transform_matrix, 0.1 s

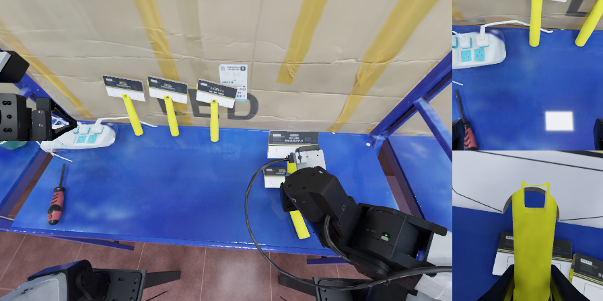R 250 -150 119, 77 6 -63, 15 -99 8, 25. L 273 352 279, 56 0 -83, 0 -100 0, 96. Camera 55 1 550, 52 3 -85, 3 -100 -1
right matrix: 0.616 0.146 0.775 0.250 0.157 -0.986 0.061 -0.150 0.772 0.084 -0.630 0.119; gripper: 0.025
left matrix: 0.827 -0.002 0.562 0.273 -0.001 -1.000 -0.002 0.352 0.562 0.001 -0.827 0.279; gripper: 0.096

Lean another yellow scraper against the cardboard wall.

right matrix: 0.417 0.062 0.907 0.280 0.053 -0.998 0.044 -0.132 0.907 0.030 -0.420 0.145; gripper: 0.021
